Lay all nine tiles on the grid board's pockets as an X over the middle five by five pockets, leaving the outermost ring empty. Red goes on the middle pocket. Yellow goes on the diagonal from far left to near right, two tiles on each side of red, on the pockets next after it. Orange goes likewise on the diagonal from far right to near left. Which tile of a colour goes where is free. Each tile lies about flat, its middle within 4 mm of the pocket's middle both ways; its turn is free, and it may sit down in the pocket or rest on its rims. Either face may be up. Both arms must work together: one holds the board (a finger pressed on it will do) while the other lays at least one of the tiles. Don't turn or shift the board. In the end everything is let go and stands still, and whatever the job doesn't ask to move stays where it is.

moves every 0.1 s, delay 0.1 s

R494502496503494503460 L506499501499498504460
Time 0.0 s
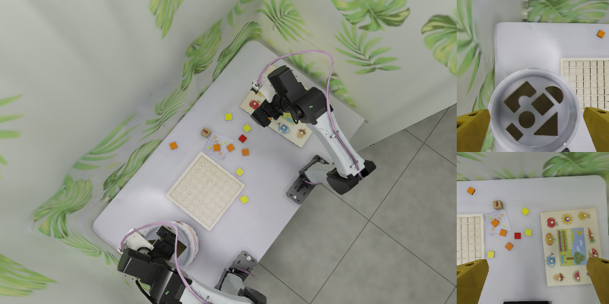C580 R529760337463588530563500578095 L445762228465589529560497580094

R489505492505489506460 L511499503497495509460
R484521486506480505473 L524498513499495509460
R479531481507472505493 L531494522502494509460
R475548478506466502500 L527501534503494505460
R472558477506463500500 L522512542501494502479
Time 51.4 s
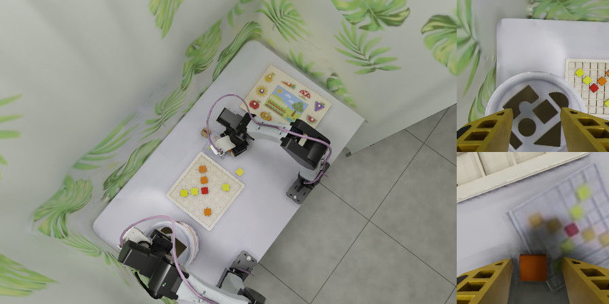C580 R502836315471594481443499582047 L443767229464590524557500582048

hold
hold
hold
hold
hold
R499500500
R499501500
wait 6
R500500500500501500473
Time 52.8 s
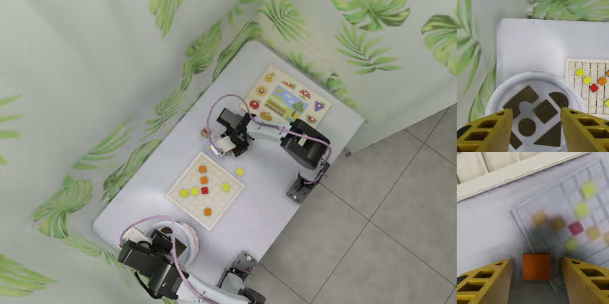C580 R503836315472594480443500582047 L443767229464590524557500582048

R500500500500501500473
R503501498500500498485
R505501497499500497500
R504485493499498498500
R502469491500496499500
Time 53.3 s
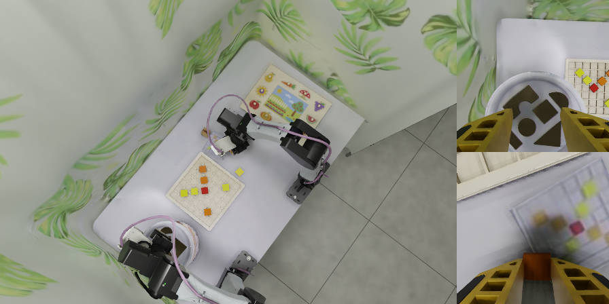C580 R503836315472594480443501582025 L443767229464590524557500582048

R498465477498486499506
R489463466497477500500
R480470447497462501500
R477477433497453501500
R474485422498447500500
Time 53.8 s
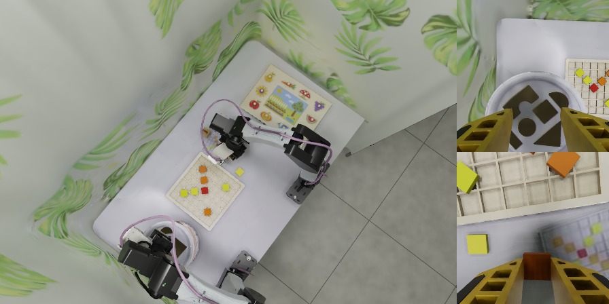C580 R497826301481594471420502560025 L443767229464590524557500582048

R473491418498446500500
R471494421499450502500
R470495425499455504500
R473499437499466504500
R476503447499474504500
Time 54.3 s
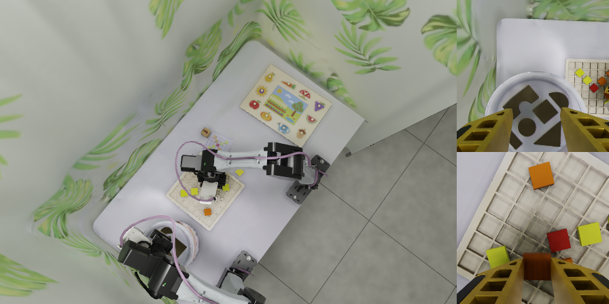C580 R483826270499594465400499501025 L443767229464590524557500582048

R483508465499485503500
R487512477499491502500
R494512487499495501500
R496511492499497501500
R498508497500499500500
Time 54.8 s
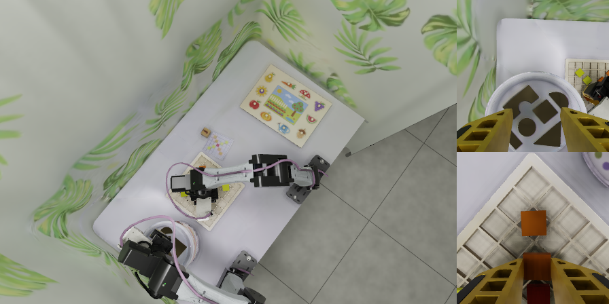C580 R480832262503594465401499488025 L443767229464590524557500582048

R501507501502500499500
R503506501
R503505501
R502503501
R502503501
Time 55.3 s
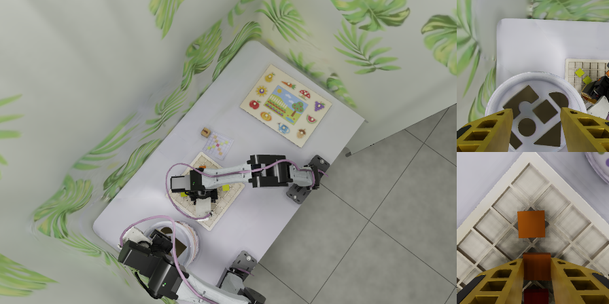C580 R479833262503594465401499488025 L443767229464590524557500582048

R502503501
R502503501
R502502500
R502502500
hold
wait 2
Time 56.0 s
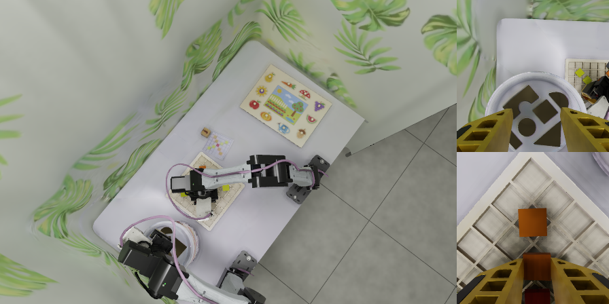C580 R480834262504594466401500488025 L443767229464590524557500582048

hold
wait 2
R500485502499503502523
R499470505499507504523
R503459517499519509515
R505448528498530515500
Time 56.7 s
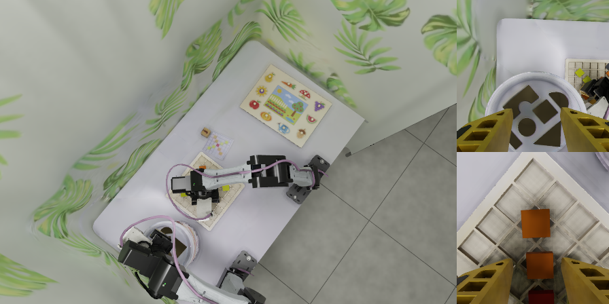C580 R482832262503594466400500493047 L443767229464590524557500582048

R519456545499543514500
R526469556500553512500
R537488560499555508500
R542497560499554505500
R532504552499543505500
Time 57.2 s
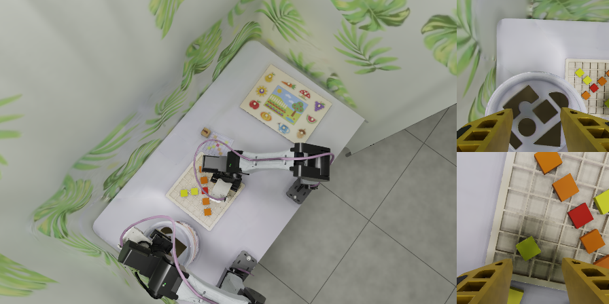C580 R503826281481595473414497550047 L443767229464590524557500582048

R522507544500532506500
R510517529500519504500
R505524518500510502500
R497518510500504503500
R494513507501502503500
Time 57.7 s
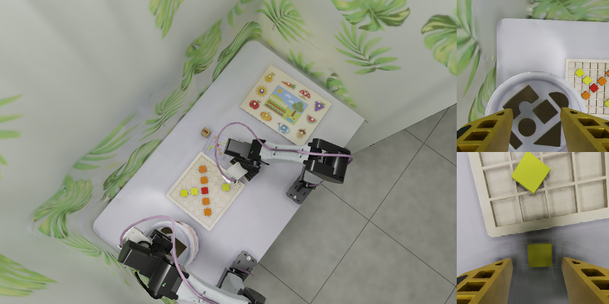C580 R514834291479595478431502572047 L443767229464590524557500582048

R491504504500500505500
R490499501499500506500
R491498500499500505500
R493498500499500504500
R494498500498500503500
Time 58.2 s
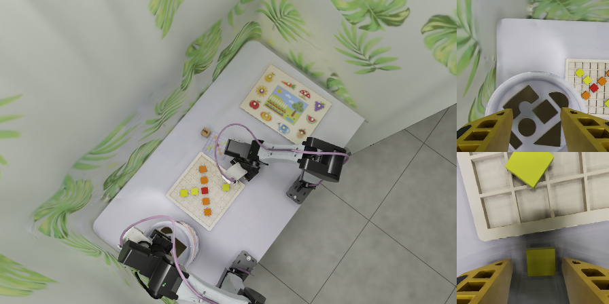C580 R513837291479595478431501572047 L443767229464590524557500582048

R494498501498500503500
R494498500498500503500
R494498500498500503500
R495498500499500503500
R496498501
R497498501
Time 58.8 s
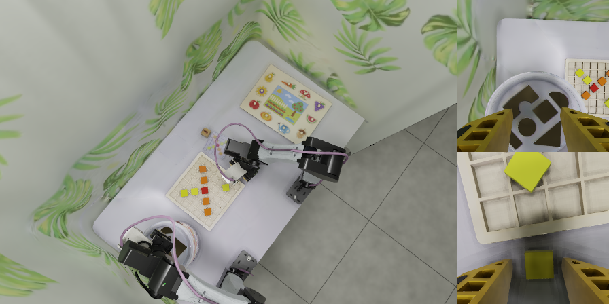C580 R512837291477594476431501572047 L443767229464590524557500582048

R498498501
R499498501
hold
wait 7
R499499500500500501473
R500500500500500500473
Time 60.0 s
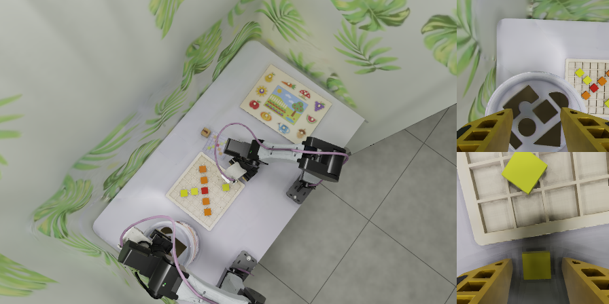C580 R512836291476594476431501572042 L443767229464590524557500582048

R503501499500500499485
R506502498499500497500
R503487499501501499500
R498472500502503501500
R484461497503512504506
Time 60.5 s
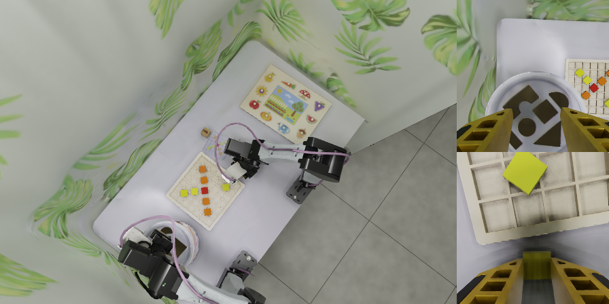C580 R512835291475594477431500573025 L443767229464590524557500582048

R469458495504521506500
R462476486502529503500
R462493483500535499500
R459502480498540499500
R454502479498543500500
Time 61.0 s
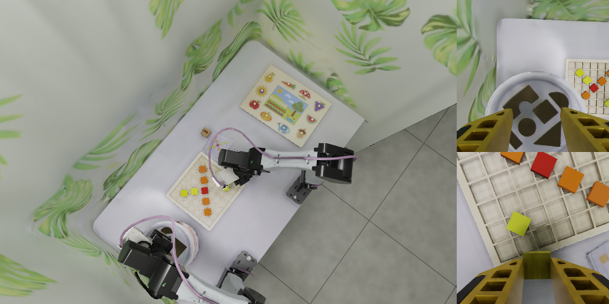C580 R503825284467593484448497585025 L443767229464590524557500582048

R451500480498539503500
R450500481499535505500
R462508490500526504500
R475515495501519503500
R488518501501513501500
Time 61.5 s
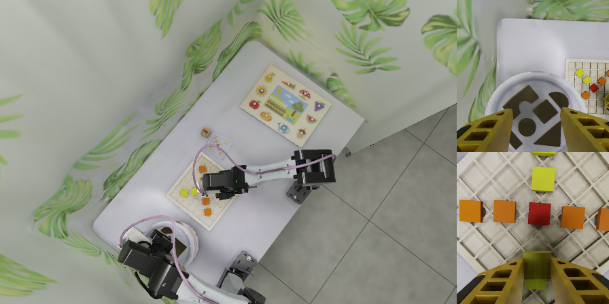C580 R490828274465594493480500598025 L443767229464590524557500582048

R494518503502508500500
R498516502502504499500
R500514501501502498500
R498510501
R497507501
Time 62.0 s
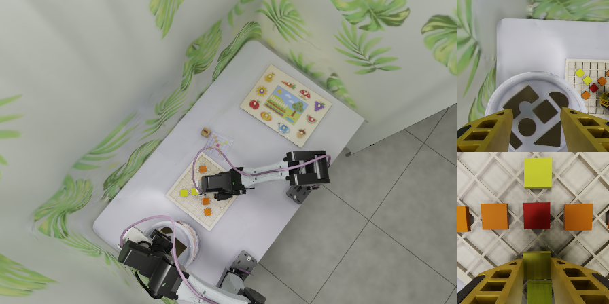C580 R489833274467594494486501599025 L443767229464590524557500582048

R497507501
R497507501
R497507501
R497507501
R498505501
R498502501
R498500501
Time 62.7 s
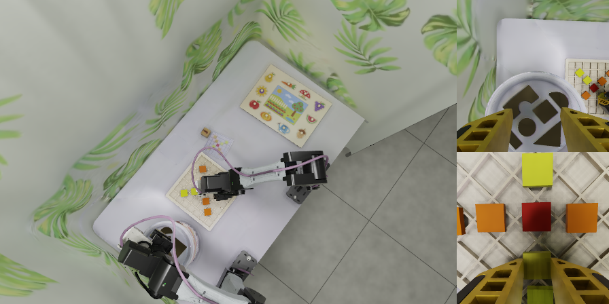C580 R489834274467594494487502599025 L443767229464590524557500582048

hold
hold
hold
hold
hold
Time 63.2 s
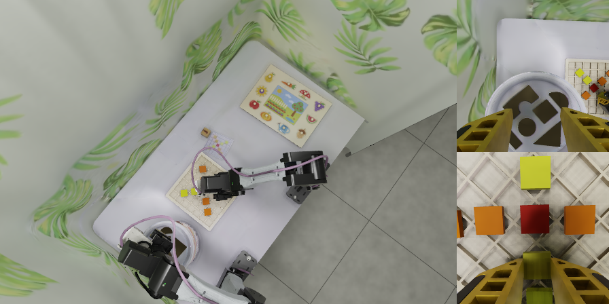C580 R489834274467594495488501599025 L443767229464590524557500582048

R506487501501500498540 L500500500500500500540
R512474501501500496540 L500500500500500500540
R522457503502501496540 L500500500500500500529
R527441504501502499532 L500500500500500500508
R545443507502503495523 L500500500500500500505
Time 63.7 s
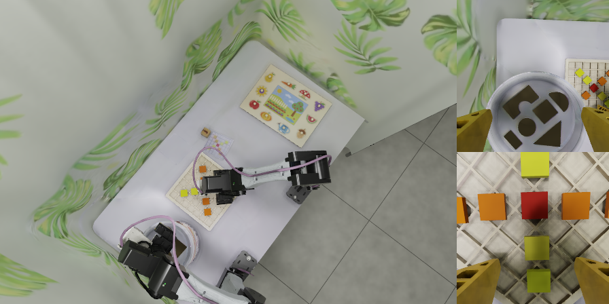C580 R493826275469595497488499599086 L443767229464590524557500582093

R562454509503503490508
R569469509503503486500
R569476509502502486500
R551486505500501489500
R534493501499499492500
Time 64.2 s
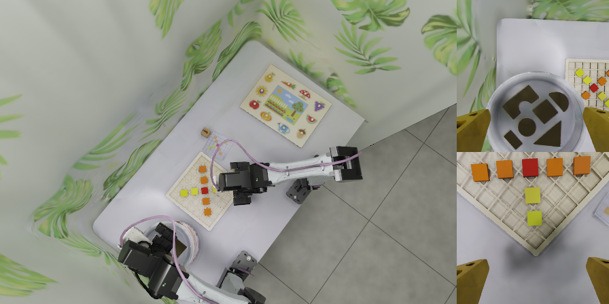C580 R509812277474597499491498600094 L443767229464590524557500582093

R519499500499499494500
R513500499498499496500
R510499499498499498500
R508499499
R508499499
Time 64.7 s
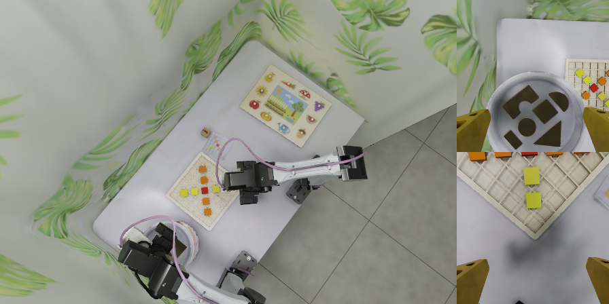C580 R514811277478598500491498600094 L443767229464590524557500582093

R507498499
R506498499
R504498499
R503500499
hold
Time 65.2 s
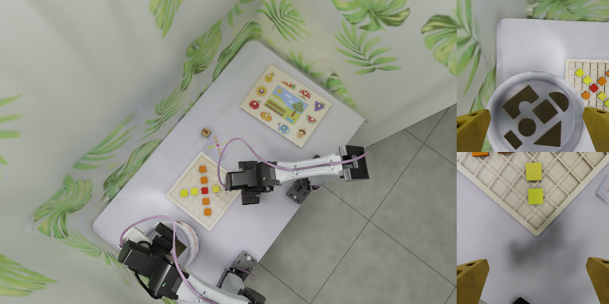C580 R516810277479598498490499600094 L443767229464590524557500582093

hold
hold
hold
hold
hold
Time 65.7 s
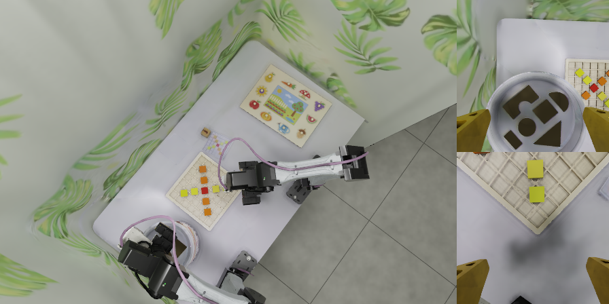C580 R516811277480598498490500599094 L443767229464590524557500582093

hold
hold
hold
hold
hold
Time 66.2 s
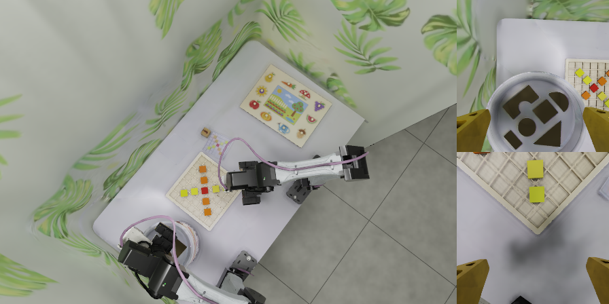C580 R516811277480598498490500599094 L443767229464590524557500582093

hold
hold
hold
hold
hold
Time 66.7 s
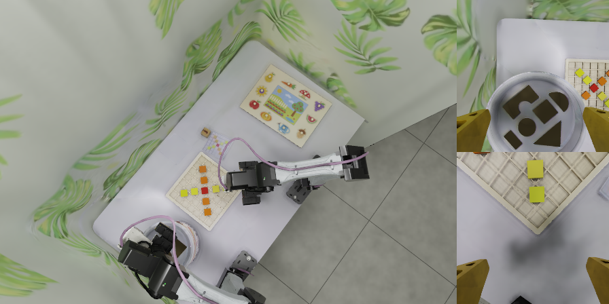C580 R516811277480598498490500599094 L443767229464590524557500582093

done
